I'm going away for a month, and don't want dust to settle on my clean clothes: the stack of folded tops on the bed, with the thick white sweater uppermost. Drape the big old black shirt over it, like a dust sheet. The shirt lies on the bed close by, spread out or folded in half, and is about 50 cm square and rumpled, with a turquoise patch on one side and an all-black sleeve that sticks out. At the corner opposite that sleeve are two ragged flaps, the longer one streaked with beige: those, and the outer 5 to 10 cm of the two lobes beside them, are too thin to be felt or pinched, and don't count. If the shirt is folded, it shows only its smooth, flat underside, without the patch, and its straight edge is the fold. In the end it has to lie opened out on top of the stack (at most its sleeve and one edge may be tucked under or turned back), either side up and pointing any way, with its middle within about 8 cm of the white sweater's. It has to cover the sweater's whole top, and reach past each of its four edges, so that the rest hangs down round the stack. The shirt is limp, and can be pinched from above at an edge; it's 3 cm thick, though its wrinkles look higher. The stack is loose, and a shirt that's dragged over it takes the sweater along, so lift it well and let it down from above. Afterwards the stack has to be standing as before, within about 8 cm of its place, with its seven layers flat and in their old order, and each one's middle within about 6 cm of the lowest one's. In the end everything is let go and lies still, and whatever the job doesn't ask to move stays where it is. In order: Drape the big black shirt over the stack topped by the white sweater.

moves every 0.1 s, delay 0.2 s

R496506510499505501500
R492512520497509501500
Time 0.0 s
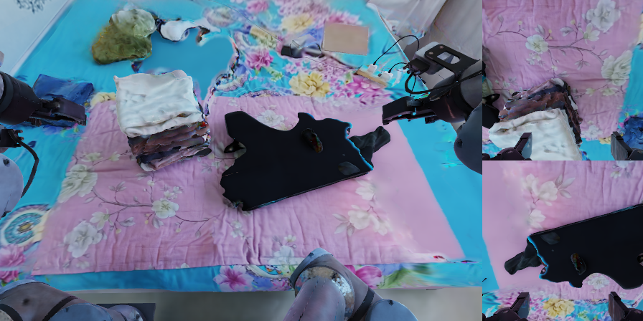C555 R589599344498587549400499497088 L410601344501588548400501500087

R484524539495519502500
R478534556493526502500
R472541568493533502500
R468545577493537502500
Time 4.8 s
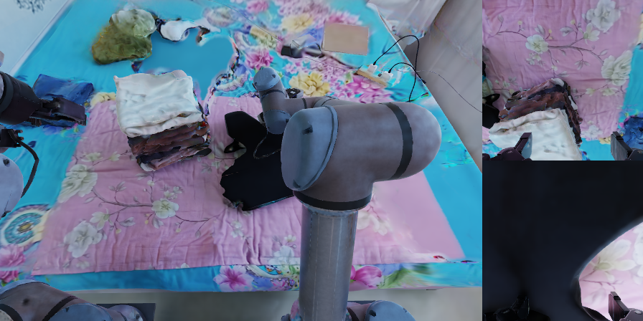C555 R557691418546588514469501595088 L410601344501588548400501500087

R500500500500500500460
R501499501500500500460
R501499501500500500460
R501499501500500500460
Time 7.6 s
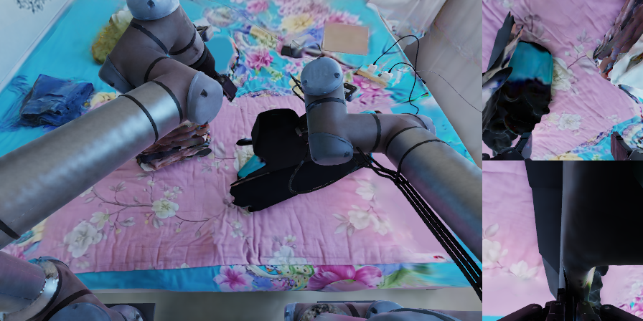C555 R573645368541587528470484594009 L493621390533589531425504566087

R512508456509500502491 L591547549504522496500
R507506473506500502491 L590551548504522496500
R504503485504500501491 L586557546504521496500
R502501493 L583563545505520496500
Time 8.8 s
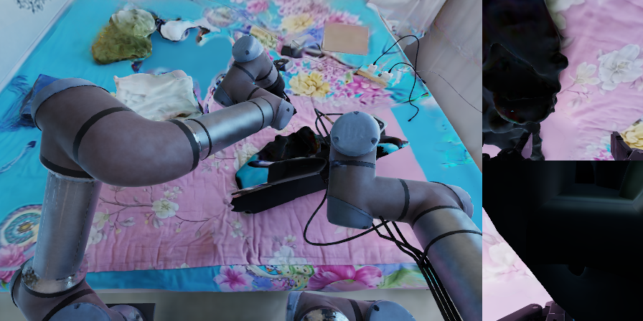C555 R579646350538584540471470591009 L549665422553583519464501593087

L511518505
L506509502
L503505501
L502502501
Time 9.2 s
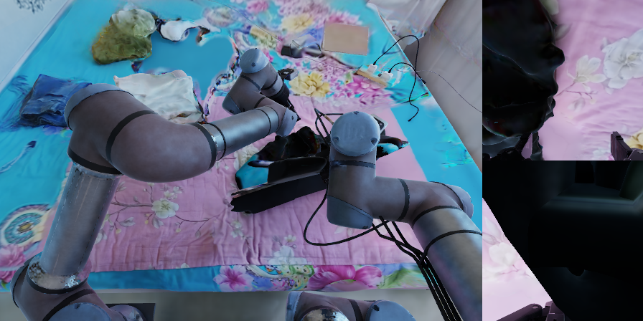C555 R579646350538584540471470591009 L555674425555582517469500595087

hold
hold
hold
hold
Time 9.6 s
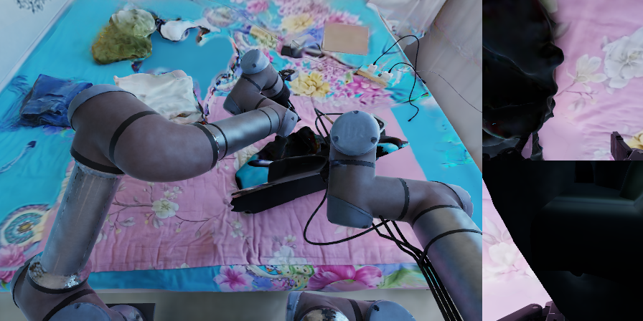C555 R579646350538584540471470591009 L556675425555582517470500595087

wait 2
L500508497
L501515495
L502530490
L503544487500499500500
L503550486
L503553487
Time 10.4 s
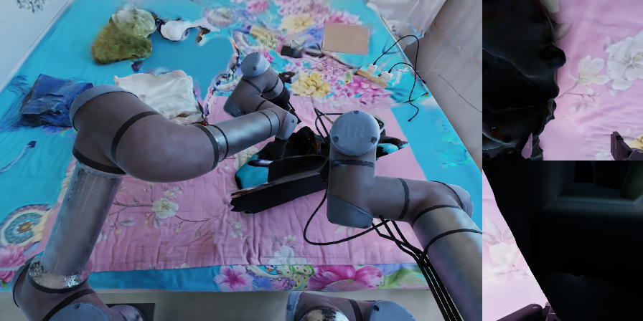C555 R579646350538584540471470591009 L556678424555582517470500595087

L502548490
L501543494
L500535496
L500529498
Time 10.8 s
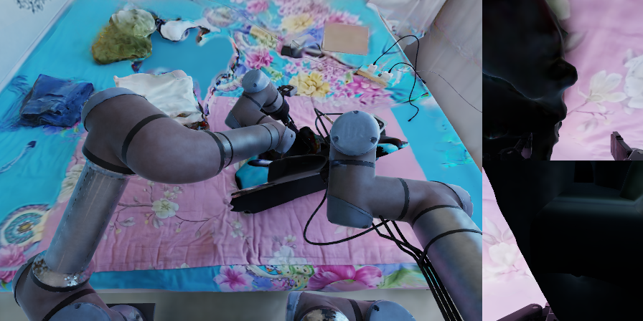C555 R579646350538584540471470591009 L557690421555582517469500595087

L500521499
L500514499
L500508500
L500505500
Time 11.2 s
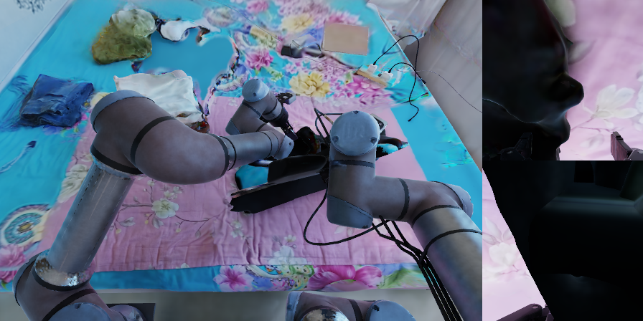C555 R579646350538584540471470591009 L557697420555582518469500595087

L499503500
hold
hold
hold
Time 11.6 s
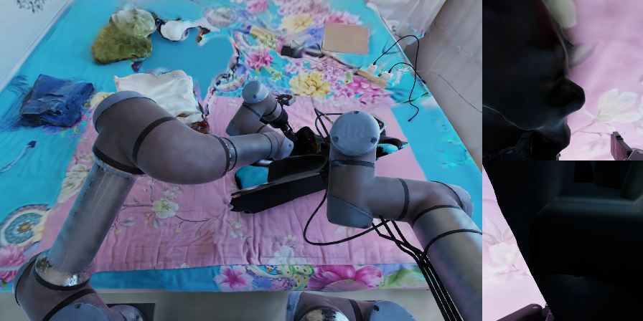C555 R579646350538584540471470591009 L557698420555582518469500595087

L500501500501500499460
L500501500501500499460
L500500500501500499460
hold
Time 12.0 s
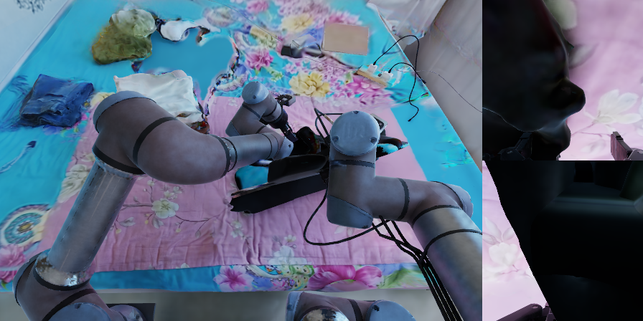C555 R579646350538584540471470591009 L557699420555581518469500595087

L500500500500500500460
L500500500500500500460
L500500500500500500460
L500500500500500500460
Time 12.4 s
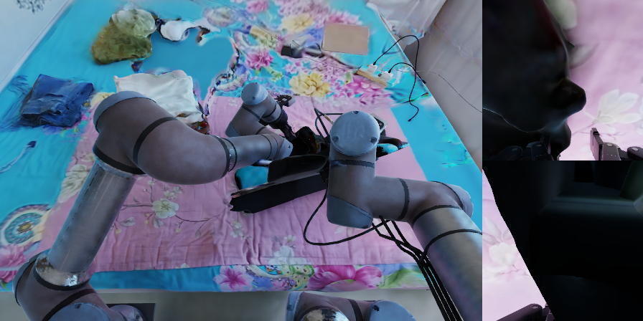C555 R579646350538584540470470591009 L557699420556581518469500595047

L500500500500500500460
L500500500500500500473
L500500500500500500487
L500500500500500500488
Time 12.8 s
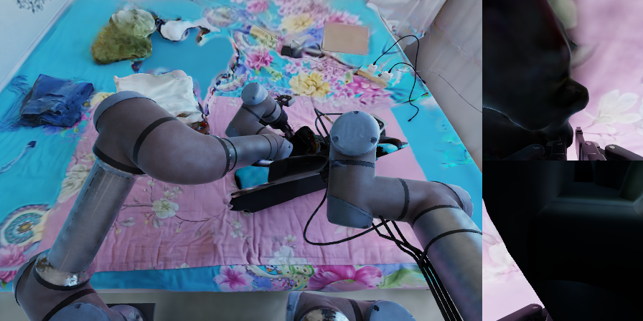C555 R579646350538584540470470591009 L557699420556581518469500595012

L500500500500500500488
L500500500500500500488
hold
hold
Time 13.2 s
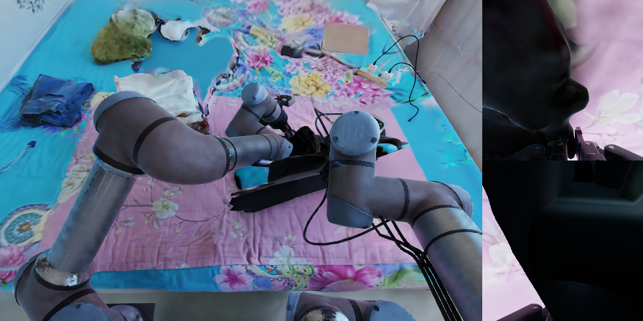C555 R579646350538584540470470591009 L557699420556581518469500595011

R501500500 L499489501
R502499500500499500491 L498479502500499501490
R504497500500497500491 L495459504499497501490
R506495500501496500491 L493439507499496501490
R509493501502493501491 L488425509500493500490
R511491502502491501491 L483418510500491500490
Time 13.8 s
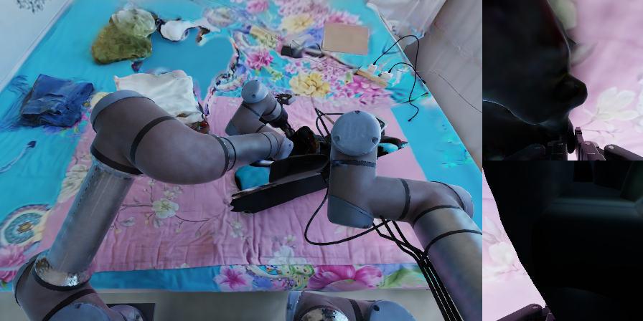C555 R579646350537584540470470591009 L556695420555582518468500595011

R514490504503488502491 L476415510500488500490
R516488505503485502491 L471414509500485500490
R518487508504483502491 L465415508500483500490
R519486510504481502491 L461417507501481500490
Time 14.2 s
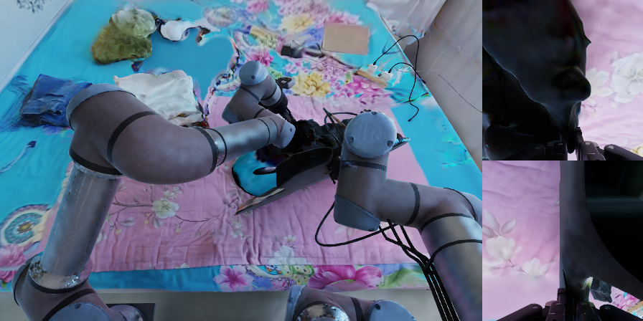C555 R582644350534583544464469588009 L553678422553582521462501592011

R520485512505480502491 L458419505501480500490
R521485514505479502491 L456420503501479499490
R521485516504479503491 L455421501501478499490
R522485517504478503491 L454421499501478499490
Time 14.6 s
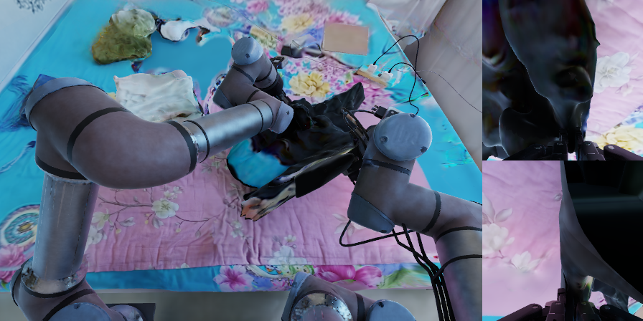C555 R587641353525582551452465580009 L544659424549582529448500586010

R519486517504481503491 L459431498500481499490
R517487516503484502491 L464440497500483500490
R512491511503489502491 L475457498500488500490
R507494508502493501491 L484472498500493500490
